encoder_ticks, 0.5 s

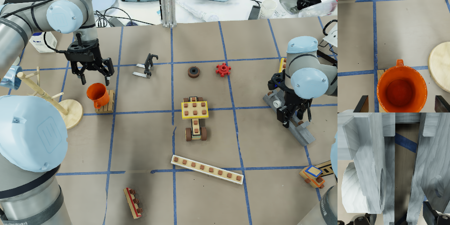R joints 74 -64 105 -112 -108 -40, 479 -452 23, -41 -21 -89, 46 -89 0, 65. L joints -88 -132 -63 -104 95 -175, 623 283 112, -49 6 -87, 8 100 3, 87. Camera 177 -20 802, 42 4 -91, -2 -100 -5
2895,1324,3246,777,816,1595,65,1046,545,1331,868,3128,60,87

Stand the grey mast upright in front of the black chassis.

2891,1328,3253,766,814,1592,65,1046,545,1331,868,3128,60,88
